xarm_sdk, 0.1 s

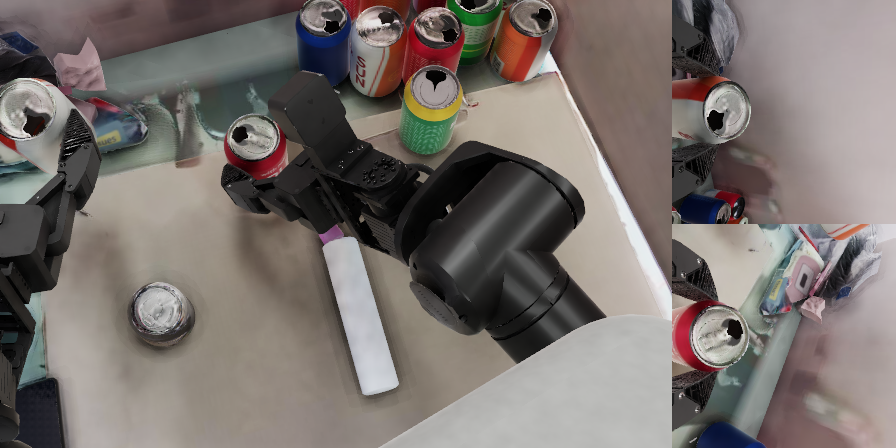R 530 20 111, 68 41 -61, 51 -86 0, 62. L 535 198 264, 94 -25 -25, -26 -97 0, 62. Camera 147 35 885, 33 -9 -94, -27 -96 0
right.set_servo_cartesian([530.4, 20.0, 110.9, -179.9, -52.3, 30.7])
right.set_gripper_position(574)
left.set_servo_cartesian([535.3, 197.8, 264.4, -179.6, -75.6, -15.3])
left.set_gripper_position(569)

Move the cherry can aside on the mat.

right.set_servo_cartesian([517.4, 8.5, 137.9, -179.8, -53.8, 28.6])
right.set_gripper_position(202)
left.set_servo_cartesian([535.2, 197.6, 264.2, -179.8, -75.6, -15.1])
left.set_gripper_position(193)
